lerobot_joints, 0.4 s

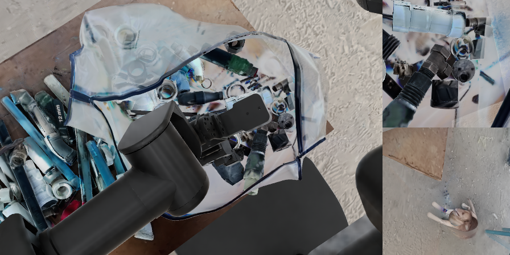R joints 23 -11 -31 -155 1 72 47, 366 -326 241, 78 24 -58, 28 -96 -2, 105. L joints -54 48 -86 -134 24 62 -31, 254 31 85, -7 -41 -91, -99 17 0, 46. Camera 164 182 970, 17 -11 -98, -54 -84 0
{"right_j1.pos": 23.1, "right_j2.pos": -11.4, "right_j3.pos": -31.2, "right_j4.pos": -154.9, "right_j5.pos": 0.6, "right_j6.pos": 71.9, "right_j7.pos": 47.1, "right_grip.pos": 100, "left_j1.pos": -54.0, "left_j2.pos": 47.9, "left_j3.pos": -86.1, "left_j4.pos": -133.9, "left_j5.pos": 23.7, "left_j6.pos": 61.5, "left_j7.pos": -31.1, "left_grip.pos": 44}

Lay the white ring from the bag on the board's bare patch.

{"right_j1.pos": 23.1, "right_j2.pos": -11.4, "right_j3.pos": -31.2, "right_j4.pos": -154.9, "right_j5.pos": 0.6, "right_j6.pos": 71.9, "right_j7.pos": 47.1, "right_grip.pos": 100, "left_j1.pos": -52.8, "left_j2.pos": 61.6, "left_j3.pos": -89.4, "left_j4.pos": -141.1, "left_j5.pos": 20.5, "left_j6.pos": 54.4, "left_j7.pos": -31.0, "left_grip.pos": 33}
